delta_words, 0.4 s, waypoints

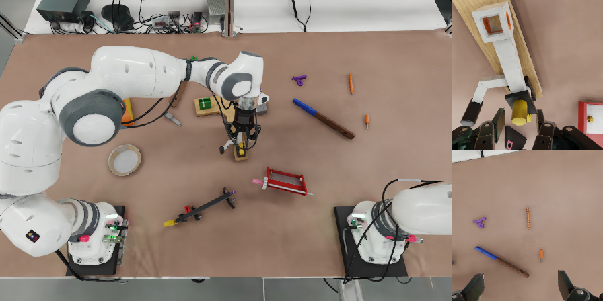R 567 423 623, 6 100 5, 99 -5 -14, 85. L 53 844 346, -6 86 -50, 99 0 -12, 40. Camera 934, -1 94 35, 100 1 0

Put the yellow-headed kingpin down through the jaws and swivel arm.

R open 1 L left 3 up 3 tipaway 0 close 4
